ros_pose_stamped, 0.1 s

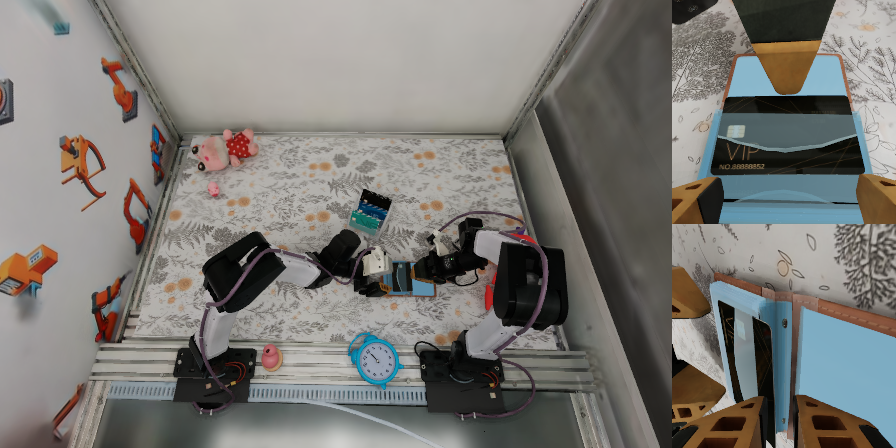R 229 -215 27, -3 71 -70, 0 -70 -71, 13. L 229 -133 28, 1 -87 -49, -100 -1 0, 66. Camera -118 -12 946, 48 2 -87, 2 -100 -1
right_pose: {position: {x: 0.2290, y: -0.2147, z: 0.0273}, orientation: {x: -0.923, y: -0.006, z: 0.014, w: 0.385}}
right_gripper: {position: 0.0125}
left_pose: {position: {x: 0.2292, y: -0.1335, z: 0.0282}, orientation: {x: 0.612, y: -0.607, z: 0.360, w: 0.357}}
left_gripper: {position: 0.0655}

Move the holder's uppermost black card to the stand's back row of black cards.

right_pose: {position: {x: 0.2291, y: -0.2105, z: 0.0243}, orientation: {x: -0.923, y: -0.012, z: 0.016, w: 0.384}}
right_gripper: {position: 0.0134}
left_pose: {position: {x: 0.2292, y: -0.1335, z: 0.0283}, orientation: {x: 0.612, y: -0.607, z: 0.360, w: 0.357}}
left_gripper: {position: 0.0662}
